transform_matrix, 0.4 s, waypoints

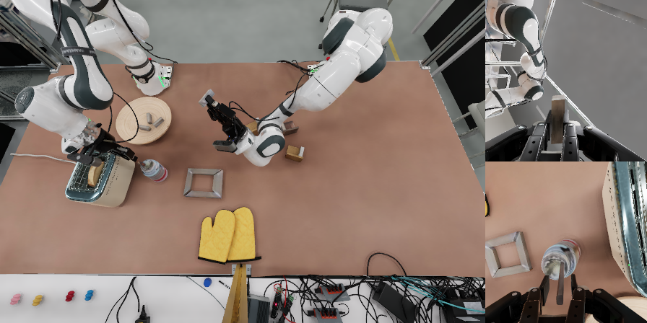R 539 -440 206, 7 22 -97, -27 -93 -24, 34. L 410 -94 406, -34 -58 74, 38 64 67, 17. Camera 828 28 931, -35 -1 -94, 0 100 -1
right matrix: 0.960 -0.270 0.070 0.539 -0.279 -0.934 0.225 -0.440 0.004 -0.235 -0.972 0.206; gripper: 0.034
left matrix: 0.862 0.378 -0.338 0.410 -0.507 0.640 -0.577 -0.094 -0.002 0.669 0.743 0.406; gripper: 0.017

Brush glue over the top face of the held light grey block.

right matrix: 0.962 -0.265 0.062 0.541 -0.273 -0.937 0.218 -0.440 0.000 -0.227 -0.974 0.198
left matrix: 0.862 0.377 -0.338 0.410 -0.507 0.640 -0.577 -0.094 -0.001 0.669 0.743 0.406; gripper: 0.000
